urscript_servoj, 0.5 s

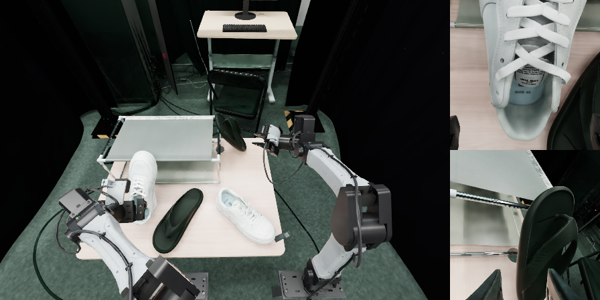R joints 3 101 78 -10 -54 -58, 458 -68 247, 44 84 -32, 84 -26 48, 34. L joints 53 67 56 -54 29 44, 223 389 178, 60 0 -80, 3 -100 3, 97. Camera -52 65 816, 63 -1 -78, -2 -100 0
servoj([0.0563, 1.7706, 1.3588, -0.1671, -0.9466, -1.0174]) # right
rq_move(165) # right
servoj([0.9301, 1.1755, 0.9739, -0.9438, 0.5104, 0.7758]) # left
rq_move(2) # left

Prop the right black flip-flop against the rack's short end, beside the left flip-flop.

servoj([0.2314, 1.6633, 1.2615, -0.2933, -0.8329, -1.3021]) # right
rq_move(167) # right
servoj([0.9488, 1.1312, 1.0459, -0.9714, 0.5048, 0.7292]) # left
rq_move(0) # left
